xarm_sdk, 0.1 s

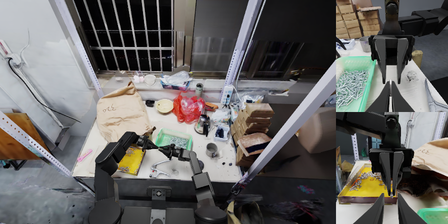R 499 45 159, 23 97 3, 97 -23 7, 18. L 506 73 162, -21 -96 -18, -97 23 -7, 3. Camera -109 -54 1225, 67 4 -74, 5 -100 -2
right.set_servo_cartesian([498.7, 45.2, 158.9, 66.3, -85.4, -169.7])
right.set_gripper_position(155)
left.set_servo_cartesian([506.3, 73.3, 162.0, -159.1, -79.0, -123.8])
left.set_gripper_position(22)

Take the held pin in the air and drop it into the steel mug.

right.set_servo_cartesian([499.4, 46.6, 158.9, 63.9, -85.4, -167.4])
right.set_gripper_position(166)
left.set_gripper_position(0)
